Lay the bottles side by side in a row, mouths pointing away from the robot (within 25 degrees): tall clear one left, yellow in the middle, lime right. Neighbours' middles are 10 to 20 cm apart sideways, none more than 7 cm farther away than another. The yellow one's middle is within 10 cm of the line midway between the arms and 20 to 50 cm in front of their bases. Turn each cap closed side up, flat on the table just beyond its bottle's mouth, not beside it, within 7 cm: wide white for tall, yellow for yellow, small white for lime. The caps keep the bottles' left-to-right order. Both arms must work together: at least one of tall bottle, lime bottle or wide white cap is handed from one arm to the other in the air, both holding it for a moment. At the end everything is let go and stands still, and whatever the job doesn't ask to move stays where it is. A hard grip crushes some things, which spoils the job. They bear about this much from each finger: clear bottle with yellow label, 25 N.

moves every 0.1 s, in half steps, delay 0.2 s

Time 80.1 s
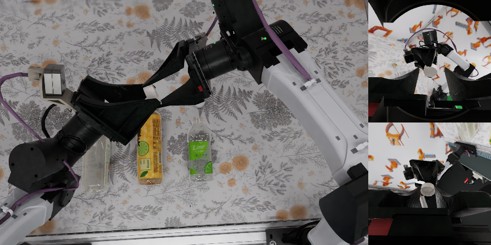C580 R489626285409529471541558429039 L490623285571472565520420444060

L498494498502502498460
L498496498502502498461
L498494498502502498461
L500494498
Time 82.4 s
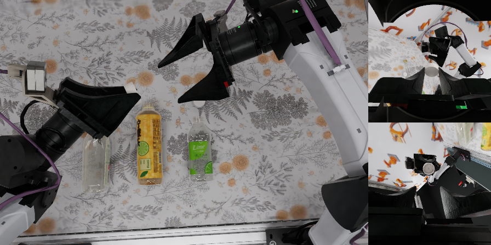C580 R499621290409535476542568440069 L481628288571488569535421450040

R572658578571484433494 L431672529439496595490
R572656588576482430500 L423690526433494599490
R575656602578482428495 L413700520431490601490
R577660612578480424500 L401692513433488603490
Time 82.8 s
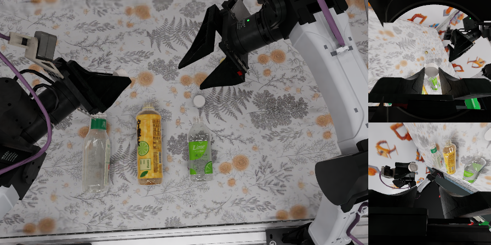C580 R508638298424563488563570466063 L474642299565527571565432466040

R578664616574480422495 L395678509435488603490
R578662618572478417500 L394666507437490603490
R572654614566478419500 L402654491439492593490
R565640611562478421500 L413648474442496583490
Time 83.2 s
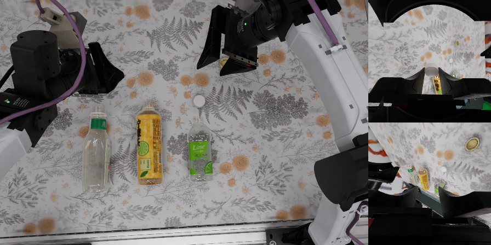C580 R520659311453588511588547499057 L462668311535572560593465488040

R555622603553482431500 L434622451449500564490
R551606595547486440500 L451598443456502546490
R538580574532492458500 L463570442466504532490
R525556557521498473500 L474552451473504525490
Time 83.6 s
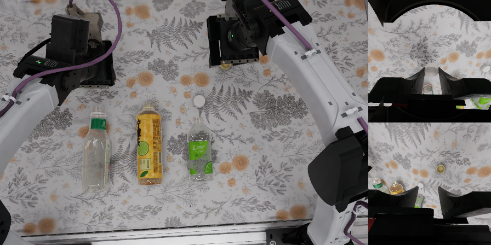C580 R527672319476593528597519518057 L455685313512588545599489495040

R514540545515500483500 L480536455477504519490
R508538532509502488500 L484528457479504517490
R505540526506502490500 L484522459481504515490
R505540522504502490500 L484520461483504515490
